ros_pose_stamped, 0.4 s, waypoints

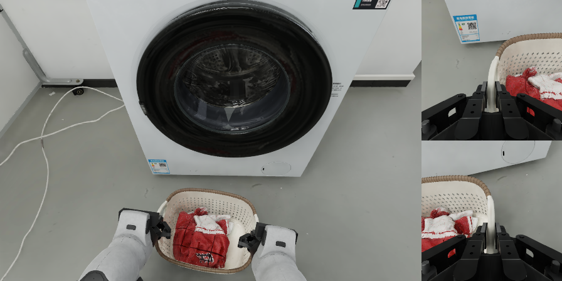R 903 -92 190, 64 5 -77, -12 -98 -17, 11. L 942 200 192, 68 -8 -73, -12 -99 0, 11. Camera 659 21 934, 62 3 -79, 3 -100 -2
right_pose: {position: {x: 0.9033, y: -0.0918, z: 0.1901}, orientation: {x: -0.936, y: 0.087, z: -0.335, w: 0.059}}
right_gripper: {position: 0.0106}
left_pose: {position: {x: 0.9416, y: 0.2004, z: 0.1925}, orientation: {x: 0.929, y: -0.056, z: 0.366, w: 0.023}}
left_gripper: {position: 0.0108}

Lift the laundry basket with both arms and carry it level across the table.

right_pose: {position: {x: 0.8966, y: -0.0467, z: 0.2971}, orientation: {x: -0.937, y: 0.089, z: -0.333, w: 0.060}}
right_gripper: {position: 0.0003}
left_pose: {position: {x: 0.9346, y: 0.2452, z: 0.2992}, orientation: {x: 0.929, y: -0.059, z: 0.365, w: 0.025}}
left_gripper: {position: 0.0000}
